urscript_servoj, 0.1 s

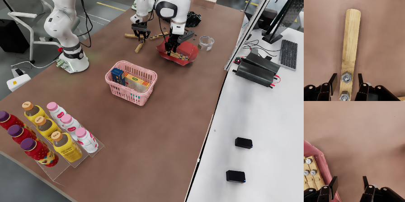R joints 22 25 2 -98 -1 123 47, 598 -249 180, -1 0 -100, -37 -93 1, 50. L joints -46 35 -21 -108 19 140 -1, 266 -45 40, 0 0 -100, -98 -22 0, 43. Camera 847 -1137 852, -22 55 -80, 89 45 6
servoj([0.3793, 0.4366, 0.0433, -1.7107, -0.0179, 2.1416, 0.8288]) # right
rq_move(114) # right
servoj([-0.8062, 0.6120, -0.3697, -1.8910, 0.3249, 2.4382, -0.0219]) # left
rq_move(133) # left

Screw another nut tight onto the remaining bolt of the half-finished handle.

rq_move(113) # right
servoj([-0.8002, 0.6072, -0.3723, -1.8981, 0.3276, 2.4394, -0.0200]) # left
